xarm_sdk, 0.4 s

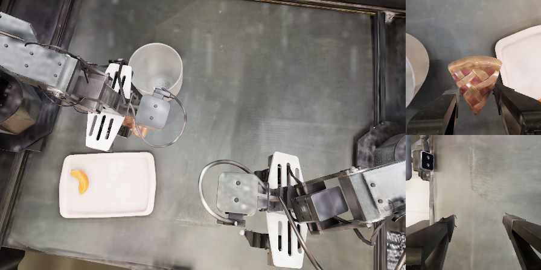R -161 -103 201, -17 36 -92, 99 4 -16, 52. L -17 148 134, 2 -15 -99, -100 7 -3, 36. Camera -162 -25 698, 24 4 -97, 15 -99 0
right.set_servo_cartesian([-160.7, -103.5, 201.4, -170.1, -21.4, 88.9])
right.set_gripper_position(682)
left.set_servo_cartesian([-17.0, 147.5, 133.6, -178.2, -8.8, -94.5])
left.set_gripper_position(473)

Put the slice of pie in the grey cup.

right.set_servo_cartesian([-160.6, -103.4, 201.5, -170.0, -21.4, 88.9])
right.set_gripper_position(697)
left.set_servo_cartesian([33.0, 137.9, 151.4, -178.3, -6.7, -92.4])
left.set_gripper_position(376)
